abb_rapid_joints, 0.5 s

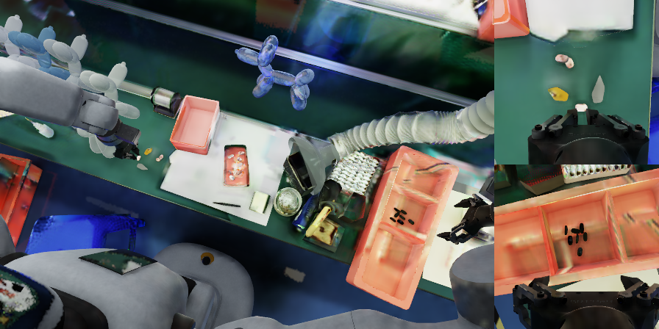R joints -125 -41 22 49 67 21 -63, 437 -671 150, 4 10 -99, 94 -35 0, 100. L joints 127 57 -40 -109 -62 20 19, 365 279 13, 0 0 -100, -100 1 0, 14. Camera 144 -198 966, 31 11 -94, 33 -95 0
T_ROB_R: MoveAbsJ [-124.6,-41.1,21.7,48.6,67.3,21.4,-63.4], vmax, fine, tool0;
T_ROB_R: g_MoveTo 100.1;
T_ROB_L: MoveAbsJ [127.1,57.0,-40.1,-109.3,-62.2,20.4,19.4], vmax, fine, tool0;
T_ROB_L: g_MoveTo 14.3;

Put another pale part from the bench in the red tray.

T_ROB_R: g_MoveTo 101.7;
T_ROB_L: MoveAbsJ [121.8,56.9,-38.9,-111.4,-62.3,20.6,22.3], vmax, fine, tool0;
T_ROB_L: g_MoveTo 10.3;
